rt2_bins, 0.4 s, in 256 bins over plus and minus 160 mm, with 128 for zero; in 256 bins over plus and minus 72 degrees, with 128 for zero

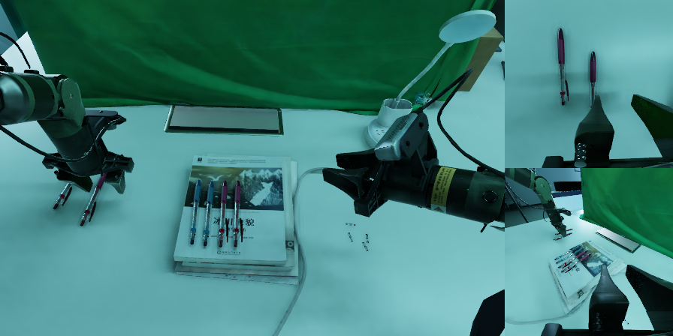R 335 -88 173, 57 72 -40, 78 -63 -1, 36. L 383 323 47, 12 0 -99, -1 -100 0, 55. Camera 5 53 518, 68 -2 -73, 2 -100 4

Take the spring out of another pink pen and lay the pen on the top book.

0 128 128 128 128 128 128 162 129 139 122 128 128 128 113
